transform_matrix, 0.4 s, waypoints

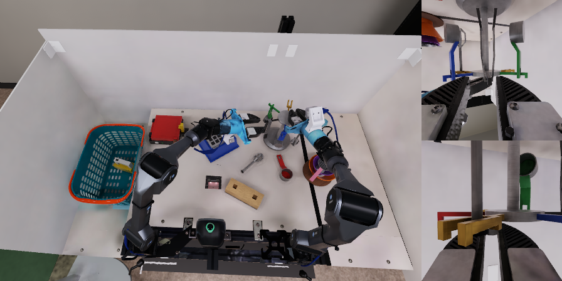R 483 -292 350, 92 24 -31, -26 97 0, 16. L 432 -145 328, 33 -88 -33, 94 35 2, 33. Camera -89 29 1077, 50 3 -86, 4 -100 -1
right matrix: -0.297 -0.256 0.920 0.483 -0.080 0.967 0.243 -0.292 -0.951 -0.001 -0.308 0.350; gripper: 0.016
left matrix: -0.096 0.938 0.334 0.432 0.319 0.347 -0.882 -0.145 -0.943 0.022 -0.333 0.328; gripper: 0.033

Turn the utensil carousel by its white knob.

right matrix: -0.304 -0.250 0.919 0.465 -0.080 0.968 0.237 -0.295 -0.949 -0.001 -0.314 0.347; gripper: 0.015
left gripper: 0.034
